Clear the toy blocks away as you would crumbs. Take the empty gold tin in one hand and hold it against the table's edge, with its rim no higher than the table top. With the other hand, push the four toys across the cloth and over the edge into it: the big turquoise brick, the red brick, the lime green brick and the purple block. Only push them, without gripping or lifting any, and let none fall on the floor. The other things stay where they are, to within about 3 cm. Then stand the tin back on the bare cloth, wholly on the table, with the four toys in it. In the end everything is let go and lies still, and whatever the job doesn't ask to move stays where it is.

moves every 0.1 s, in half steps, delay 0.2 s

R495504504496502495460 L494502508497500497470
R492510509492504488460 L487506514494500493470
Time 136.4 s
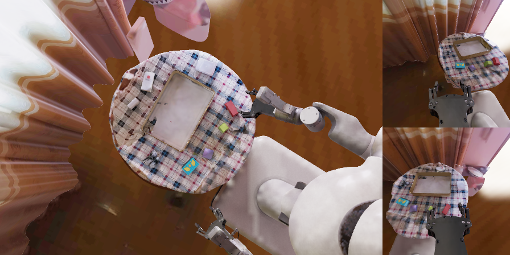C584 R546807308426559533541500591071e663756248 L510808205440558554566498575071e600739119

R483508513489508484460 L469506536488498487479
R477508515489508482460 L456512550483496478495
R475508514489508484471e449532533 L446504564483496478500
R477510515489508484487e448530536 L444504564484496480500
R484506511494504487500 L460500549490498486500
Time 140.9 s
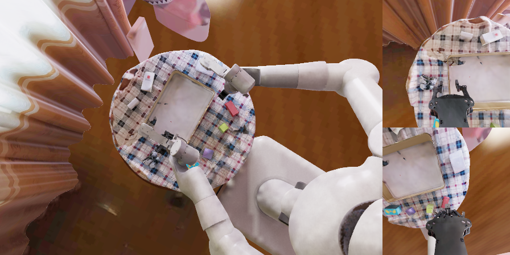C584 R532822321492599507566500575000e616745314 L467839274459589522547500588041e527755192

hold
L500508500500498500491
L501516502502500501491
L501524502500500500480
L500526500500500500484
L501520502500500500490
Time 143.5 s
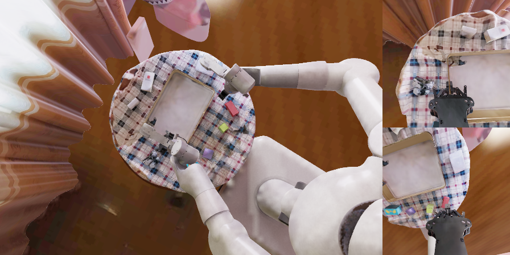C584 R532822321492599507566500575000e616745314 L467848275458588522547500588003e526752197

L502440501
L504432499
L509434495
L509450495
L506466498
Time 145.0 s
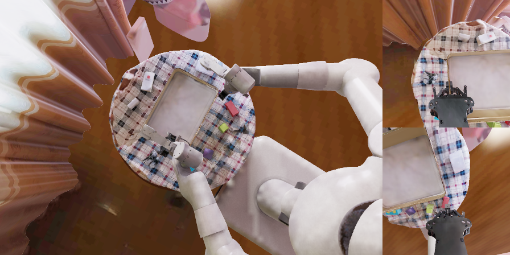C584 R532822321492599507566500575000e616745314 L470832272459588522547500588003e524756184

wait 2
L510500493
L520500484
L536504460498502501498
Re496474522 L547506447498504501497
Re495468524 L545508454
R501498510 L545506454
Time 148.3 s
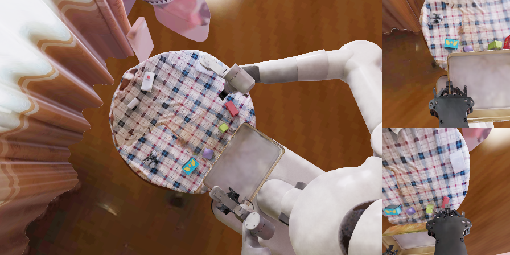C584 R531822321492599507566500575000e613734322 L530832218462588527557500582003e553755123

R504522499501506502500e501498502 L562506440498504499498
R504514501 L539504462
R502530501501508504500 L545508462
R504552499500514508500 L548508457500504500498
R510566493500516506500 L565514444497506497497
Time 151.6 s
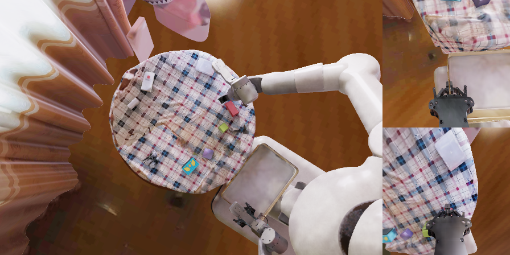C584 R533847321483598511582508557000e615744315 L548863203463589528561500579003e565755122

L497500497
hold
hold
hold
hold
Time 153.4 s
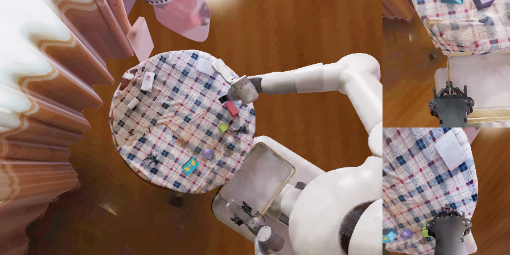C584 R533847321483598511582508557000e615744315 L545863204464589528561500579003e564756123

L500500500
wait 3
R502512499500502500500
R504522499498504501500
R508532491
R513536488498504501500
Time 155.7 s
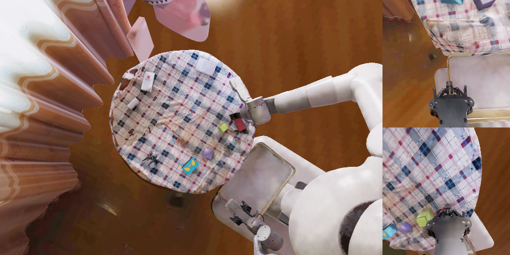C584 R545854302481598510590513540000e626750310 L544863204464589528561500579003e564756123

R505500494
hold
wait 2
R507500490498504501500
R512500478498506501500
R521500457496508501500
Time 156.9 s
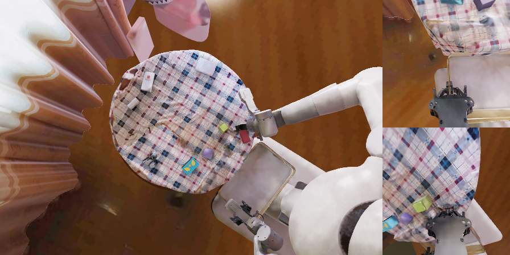C584 R551854287480598507593517532000e632752306 L544863204464589528561500579003e564756123

R523502427494498500500
R521500427492498500500e519518474
R522500433494500500500e521516471
R522500433494500500500
R518500441494500502500
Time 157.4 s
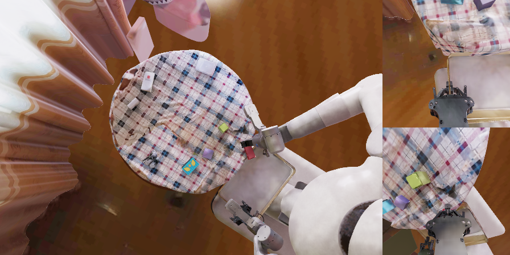C584 R557854270479598503593519532000e635755302 L544863204464589528561500579003e564756123

R517500445494500502500
R498482478498494499500
R478462511501490496500
R447446549505488496500
R432438566506486498500
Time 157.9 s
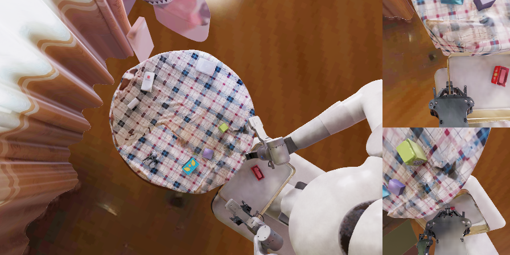C584 R559851262481598499592518534000e635756300 L544863204464589528561500579003e564756123

R428456569508484498500
R437476564509482495500
R443488556507482494500
R441492556507482496500
R442498558507484496500
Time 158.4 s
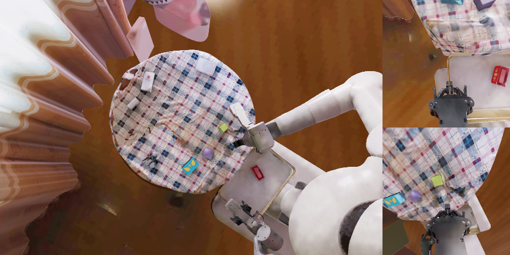C584 R545843276487599502587511549000e624753305 L544863204464589528561500579003e564756123

R445500555507484494500
R464498533503492497500
R467498528504492499500
R469500530503490497500e461484509
R464498533503492497500e457480510
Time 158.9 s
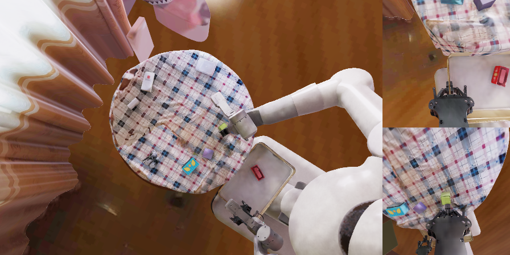C584 R535843287490599505581505559000e613751307 L544863204464589528561500579003e564756123

R469498530504492499500
R475498520504492499500
R482500516502494499500
R483498513
R487498512502498499500
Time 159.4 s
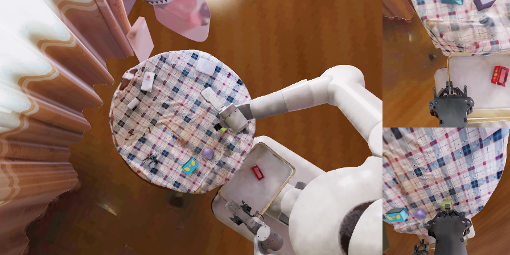C584 R528843293492599506577502564000e606749308 L544863204464589528561500579003e564756123

R486498510502496499500e479486506
R486500510e477484509
R485498515502496499500
R490498509
R494498502
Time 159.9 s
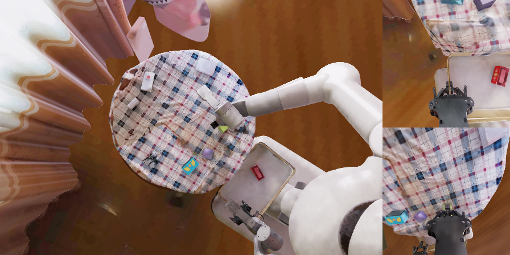C584 R526843296493599507575500566000e603747309 L544863204464589528561500579003e564756123

hold
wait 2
R498512499
R500526500
R501544498500502500500
R505560496499504498500
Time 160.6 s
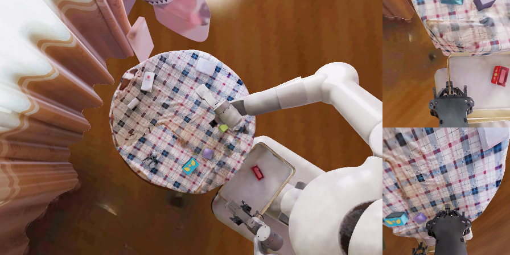C584 R525845297492599507575501566000e602747308 L544863204464589528561500579003e564756123

R513550486
R521534479
R532518466500504500500
R539508453500506500500
R547502447500506500500
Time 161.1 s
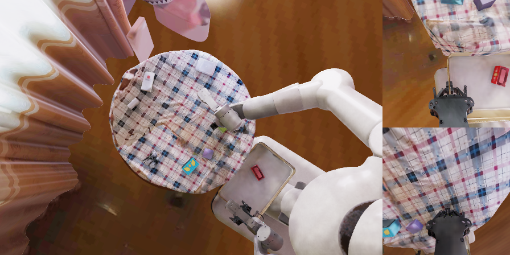C584 R528855293493599508577501564000e602750304 L544863204464589528561500579003e564756123

R550502442500506500500
R551502439499506498500
R551502437
R549502440499502498500
R549502440
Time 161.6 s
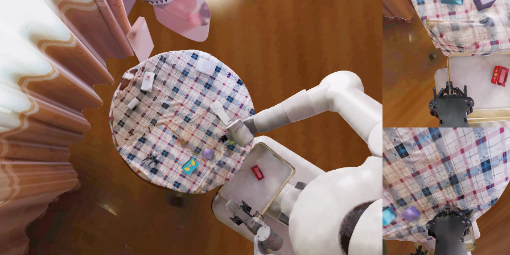C584 R539855279493599508580501559000e609754303 L544863204464589528561500579003e564756123

R547502439
R546502437
R547502439
R547502439
R542500444
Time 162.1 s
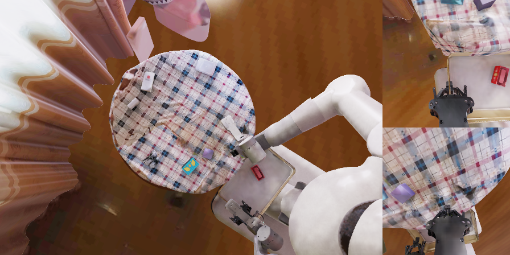C584 R550855265494599509581500559000e614757300 L544863204464589528561500579003e564756123

R537500448
R499484473499492502500
R467468493499486502500
R439460511501484504500
R429462514502482506500e451480516
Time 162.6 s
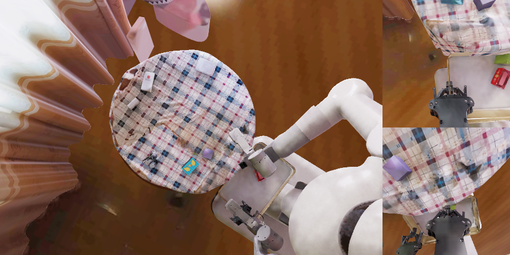C584 R553853257493599508578501563000e615758299 L544863204464589528561500579003e564756123

R427466515502484506500e449478517
R424478518502478506500
R421488516500472506500
R437494514502476506500
R437498514502478506500
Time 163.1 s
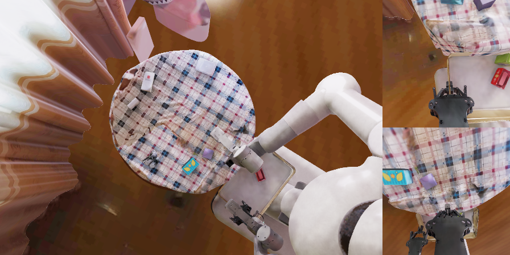C584 R536846260488599506564504577000e604753301 L544863204464589528561500579003e564756123

R431502514502476506500
R422500518502476506500
R448498513501486504500
R453498511501488504500
R455502509501484502500
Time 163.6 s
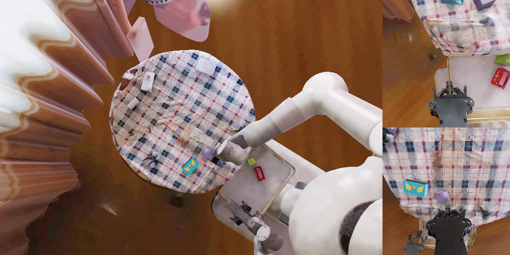C584 R520846263483598504549505587000e595750300 L544863204464589528561500579003e564756123

R453498509501484504500
R461498509501488504500
R471500506501492502500
R474500505502494501500
R480500504502494501500
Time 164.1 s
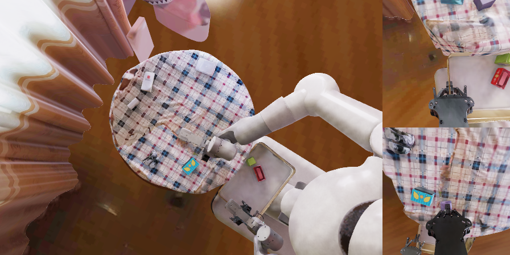C584 R511847265480598501538506592000e588748298 L544863204464589528561500579003e564756123

R482500503501494502500
R484500503500494500500
R484498503500494500500
R482498503
R487500504501496502500
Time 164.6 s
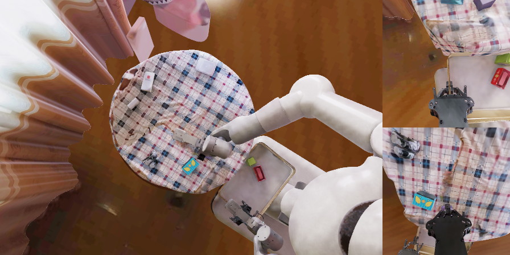C584 R507847265480598501533506594000e585746297 L544863204464589528561500579003e564756123

R494500500
hold
hold
hold
R499510498
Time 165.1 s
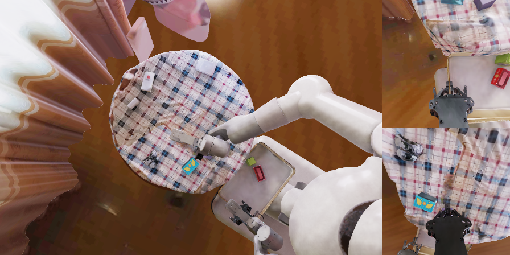C584 R505847266479598501532506595000e584746296 L544863204464589528561500579003e564756123

R501524498
R510536497
R519542494
R534528488499504498500
R547512482498506499500
R560504478496508499500
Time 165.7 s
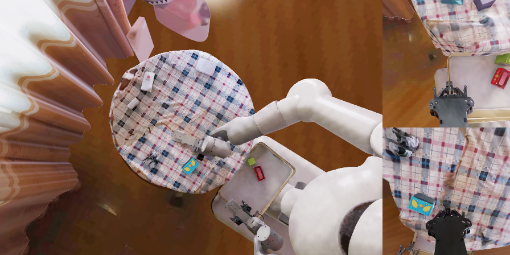C584 R508854265479598501532506594000e586748295 L544863204464589528561500579003e564756123

R568502476496510499500
R571502473496510499500
R569502472496510499500e563526509
R568502470496510499500e564526504
R571504465493512498500
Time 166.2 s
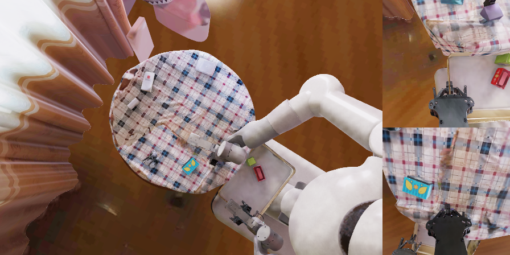C584 R523854259479598500539508592000e596752299 L544863204464589528561500579003e564756123

R570504467493510498500
R568502468494510500500
R565502467496510499500
R567502464495508497500
R559502466
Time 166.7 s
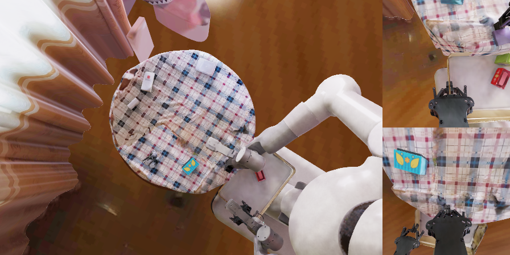C584 R539854251478598497548513587000e609756300 L544863204464589528561500579003e564756123

R552502472e540510493
R511484488498502501500e521508494
R475466501499504502500
R432450516502506508500
R411444515505508509500
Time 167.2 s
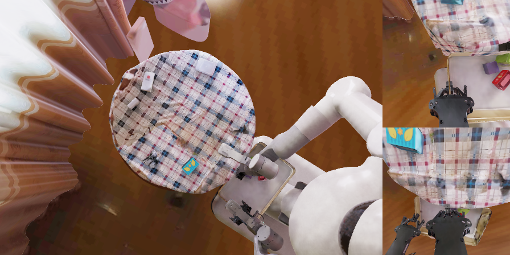C584 R545851246478598496550514585000e614758299 L544863204464589528561500579003e564756123

R407460516505510511500
R417482516505510511500
R424494518505510511500
R452494508502506508500
R453498509502506506500
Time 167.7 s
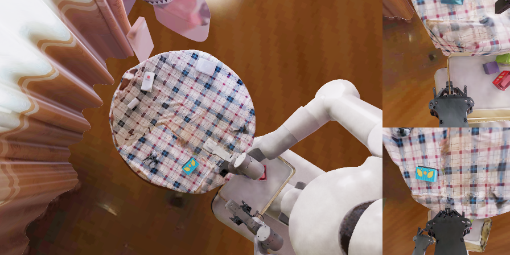C584 R525844250470595502555515582000e605757296 L544863204464589528561500579003e564756123

R437502514504508507500
R421498516505510509500
R453498509502506506500
R451500510502506506500
R437502514504508507500
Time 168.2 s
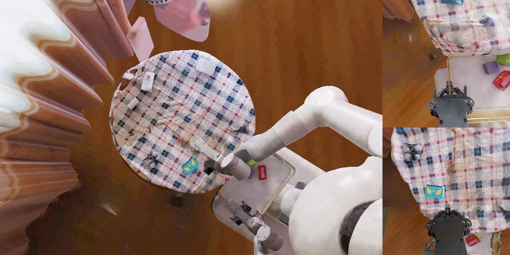C584 R512843252465594506558517580000e598757291 L544863204464589528561500579003e564756123

R423498514505508509500e462500461
R453498509502506506500e478500475
R462502507501506504500
R457502510501506504500
R454498507502504506500
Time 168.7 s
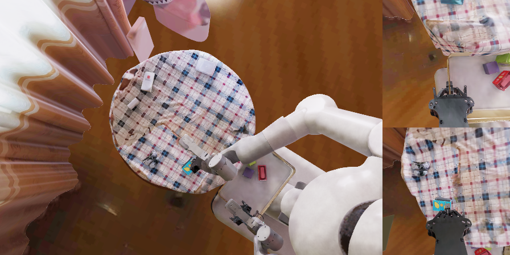C584 R499844255461591511562517577000e591757285 L544863204464589528561500579003e564756123

R463498509502504506500
R471500508
R477500507501504502500
R481498506
R482498503501502502500
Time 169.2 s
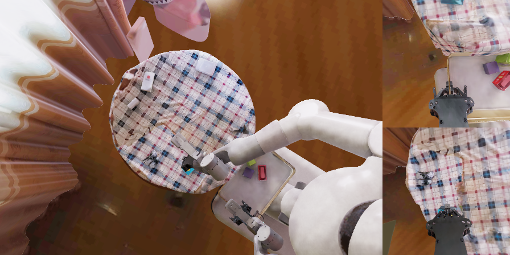C584 R490844256458590513563519575000e586755281 L544863204464589528561500579003e564756123

R482500503501502502500
R484500503501502502500
R485498504501502504500
R489498505
R495500504
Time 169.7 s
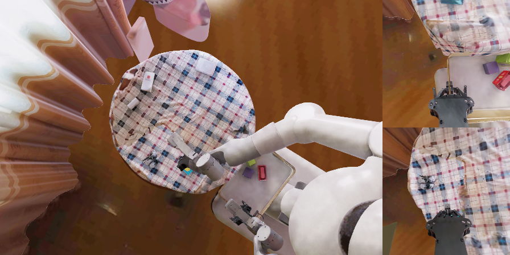C584 R486844257457589514564519575000e583754279 L544863204464589528561500579003e564756123

hold
hold
hold
R498512501
R500524500
R502540499502502499500
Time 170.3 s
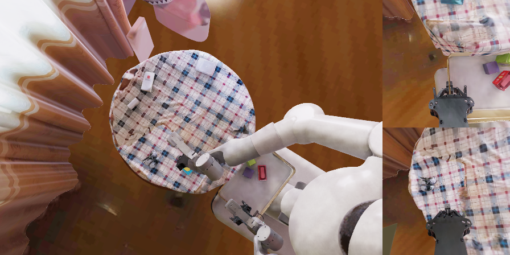C584 R486845257456589514564520574000e582754277 L544863204464589528561500579003e564756123

R504552499
R517544487500502492500
R528530482500504485500
R528514469506490486500
R529506464515478485500
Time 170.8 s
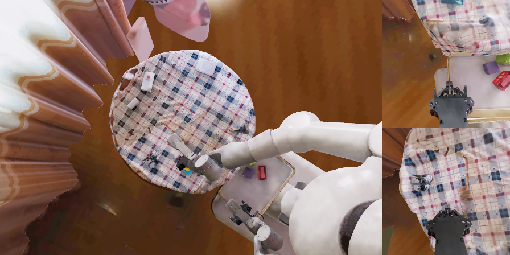C584 R488854256460590515566517573000e579754272 L544863204464589528561500579003e564756123

R531504464510472483500
R525500466502470479500
R523500472498470478500
R524500474496470478500
R528500473494470481500
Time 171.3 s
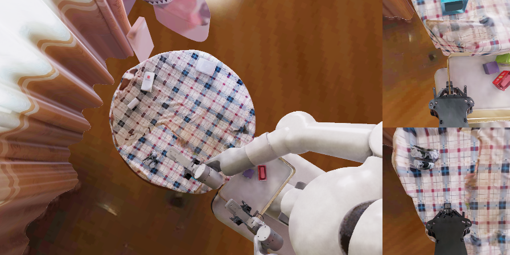C584 R496855247472596510548505587000e576751271 L544863204464589528561500579003e564756123

R532500474495470483500
R544500473497470488500
R553500476498470492500
R566502483499482496500
R572504483
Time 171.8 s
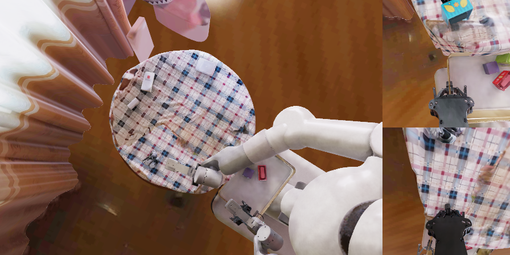C584 R505855240483599500523504597000e577750275 L544863204464589528561500579003e564756123

R578506482
R580504481
R578502482e559528523
R572504483e556528515
R550504486
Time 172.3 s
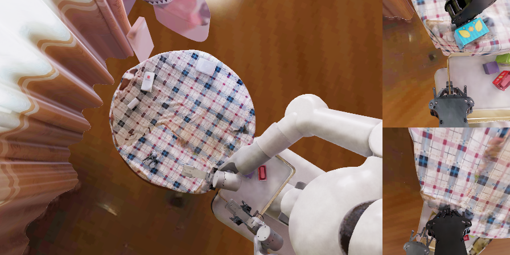C584 R522855236483599501521503598000e586754284 L544863204464589528561500579003e564756123

R541502490
R538500493
R541504492
R530504496
R524502495
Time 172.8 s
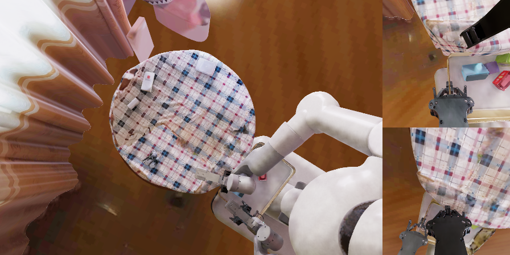C584 R532855233483599500521504598000e594758287 L544863204464589528561500579003e564756123

R522500496
R522502498
R520502498501500498500
R518502499
R519502494
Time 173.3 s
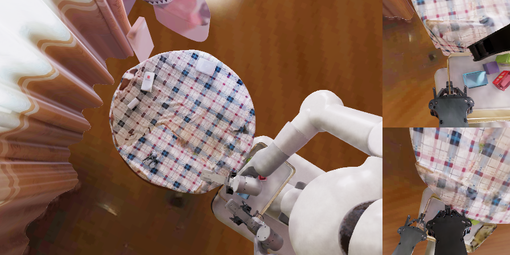C584 R537855233484599500521504598000e597759288 L544863204464589528561500579003e564756123

R518502497
R513502501
R507502502
R504502501
R504502501
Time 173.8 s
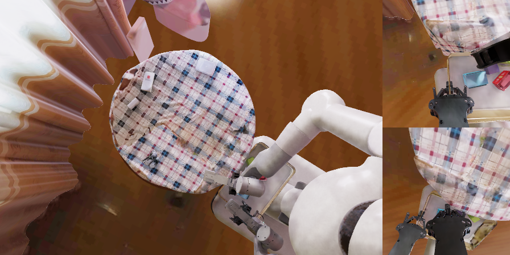C584 R539855232484599500521504598000e598759288 L544863204464589528561500579003e564756123

R504502501
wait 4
R502486506
R506470513
R506450521 L503492497
R508436527 L507484494
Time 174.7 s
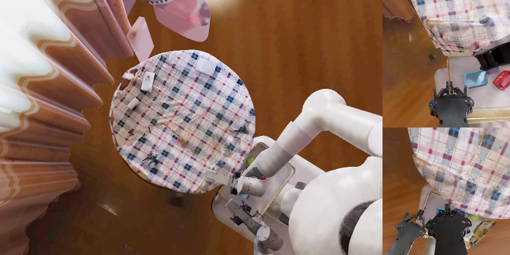C584 R541853233485599500521503598000e599758291 L544863204464589528561500579003e564756123

R506436527 L508482493
R511426537 L510466491
R515410544 L512446490
R520414561499502502540 L510420491
R523426572499504504540 L508404491
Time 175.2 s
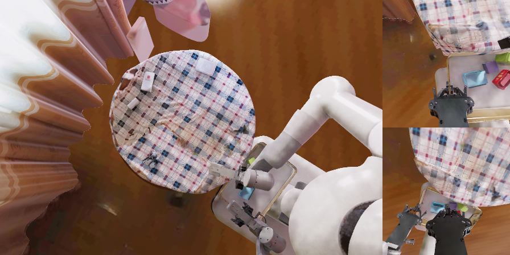C584 R545835241485599500521503598000e605753301 L546855203463589528561501579003e563753120

R525452578504508507540e540450566 L483428513
R522468571505510509540e537452556 L464458533
R520480563504508507530 L449472540e501516516
R520484561504508505518 L446484545e503524524
R521488558504508505505 L445498547
